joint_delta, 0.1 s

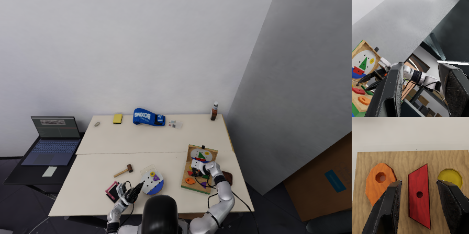R joints -74 -65 82 32 54 2 60, 342 -164 73, 18 63 -75, 96 -28 -1, 38. L joints 4 28 11 -6 -80 35 -69, 223 133 190, 43 -69 58, -76 7 65, 36. Camera -62 -44 1023, 69 -2 -73, -3 -100 0

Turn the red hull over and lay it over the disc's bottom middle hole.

R509513501516498493500499 L500500500500500500499501
